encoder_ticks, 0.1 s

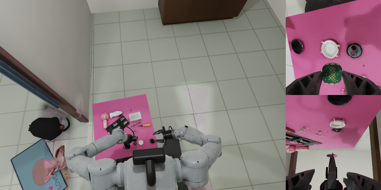R joints -62 -47 -1 -61 -145 40 -36, 238 -76 135, -1 91 -42, -100 0 3, 44. L joints 63 -41 -7 -92 71 -26 -24, 235 88 97, 1 -42 -91, 0 91 -42, 25. Camera 23 14 1504, 40 -2 -92, -8 -100 -2
1345,1509,2034,1355,396,2502,1643,44,2761,1578,1972,1006,2850,1753,1771,25

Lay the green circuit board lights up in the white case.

1365,1655,2037,1257,428,2536,1599,44,2761,1578,1972,1006,2850,1753,1771,19
